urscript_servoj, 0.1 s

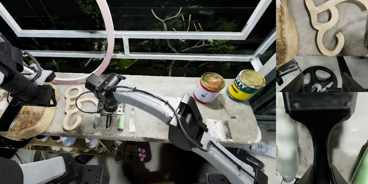R joints 62 153 146 -70 -7 58, 245 204 47, 0 26 -97, 9 -96 -26, 19. L joints 26 75 72 -77 0 26, 216 404 193, 15 7 -99, 0 -100 -7, 48. Camera -17 33 629, 56 7 -83, 6 -100 -4
servoj([1.0821, 2.6680, 2.5417, -1.2168, -0.1239, 1.0067]) # right
rq_move(205) # right
servoj([0.4522, 1.3106, 1.2484, -1.3436, 0.0039, 0.4544]) # left
rq_move(131) # left

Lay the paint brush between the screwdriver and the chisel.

servoj([1.0826, 2.6828, 2.5429, -1.1768, -0.0728, 1.0872]) # right
rq_move(255) # right
